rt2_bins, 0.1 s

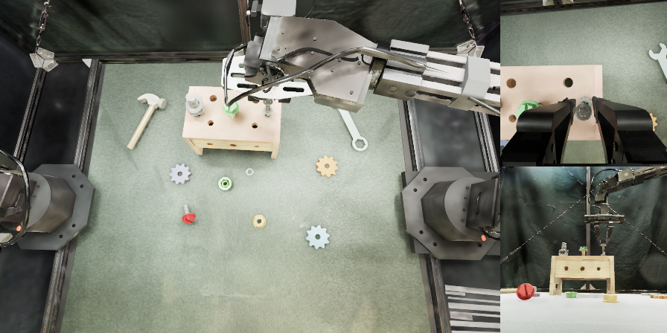R 199 -55 194, 31 1 -95, -6 -100 -4, 17. L 0 335 260, -1 -20 -98, 100 -1 -1, 49. Camera -58 -45 645, 25 5 -97, 2 -100 -5

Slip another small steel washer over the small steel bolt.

0 128 128 126 124 125 131 210 128 128 128 128 128 128 38
